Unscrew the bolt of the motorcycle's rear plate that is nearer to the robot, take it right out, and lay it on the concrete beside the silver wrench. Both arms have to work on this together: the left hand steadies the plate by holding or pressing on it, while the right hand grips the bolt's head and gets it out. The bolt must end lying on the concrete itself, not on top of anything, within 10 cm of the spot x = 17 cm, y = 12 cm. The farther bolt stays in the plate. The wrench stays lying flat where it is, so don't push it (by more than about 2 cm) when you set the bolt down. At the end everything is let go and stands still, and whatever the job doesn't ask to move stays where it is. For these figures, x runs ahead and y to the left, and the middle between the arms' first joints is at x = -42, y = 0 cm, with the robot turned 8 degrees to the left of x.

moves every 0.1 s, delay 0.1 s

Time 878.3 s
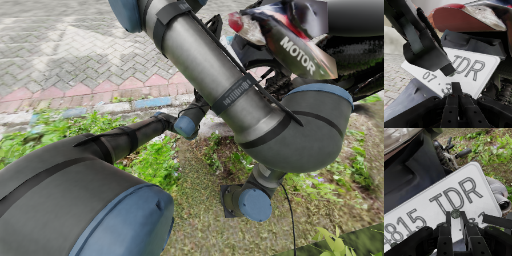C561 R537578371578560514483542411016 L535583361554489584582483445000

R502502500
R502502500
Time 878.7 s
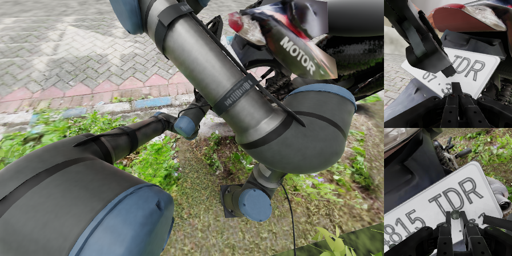C561 R538578371578560514483542411016 L535583361554489584582483445000

R501502500
R501502500500500500485
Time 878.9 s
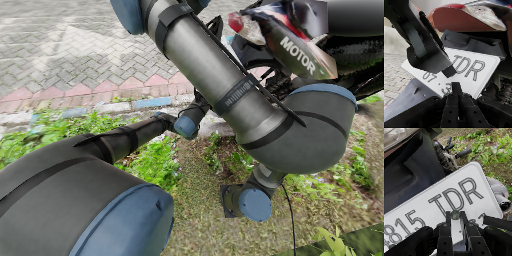C561 R538578371578560514483542411016 L535583361554489584582483445000

R500501500500500500485 L502501500
R500501500500500500485
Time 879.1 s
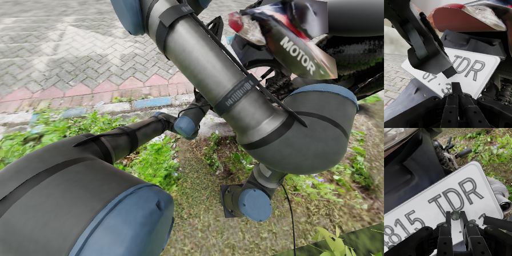C561 R538578371578561514483542411009 L535583361554489584582483445000

R500500501500500500492
R500500501500500500492
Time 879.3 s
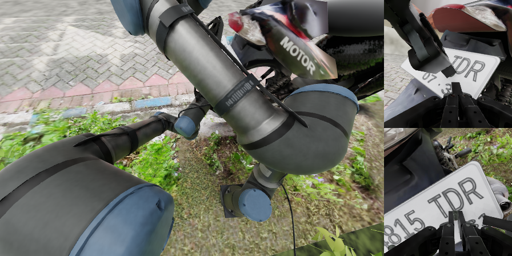C561 R538578371578561514483542411009 L535583361554489584582483445000

R500500501500500500492
hold
hold
L501502500
hold
L501501500
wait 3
L500501500
R500500501492494498492
R500500501484488497492
R500500501470477495492
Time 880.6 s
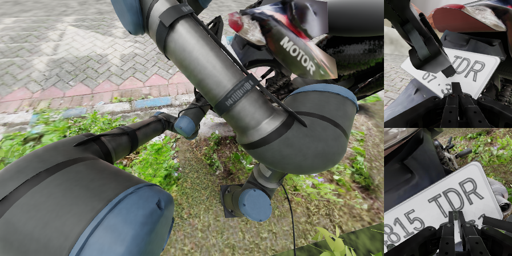C561 R538578371578561513490534407009 L535583361554489584582483445000

R500500500463471494492
R500500501455465492492
